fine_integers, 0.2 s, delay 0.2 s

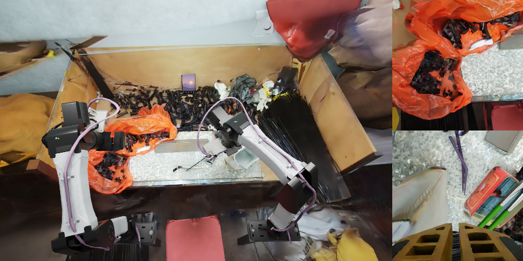R 302 -104 185, 22 -4 -97, 87 45 18, 5. L 269 338 309, 46 1 -89, -1 -100 -2, 94. Camera -88 29 972, 51 -1 -86, -2 -100 0
30214,-10441,18510,15345,24959,1199,465,26933,33760,30949,-30350,209,-7403,9440

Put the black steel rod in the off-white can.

30698,-5698,14227,15847,27927,1915,1591,26933,33764,30961,-30347,213,-7410,9440
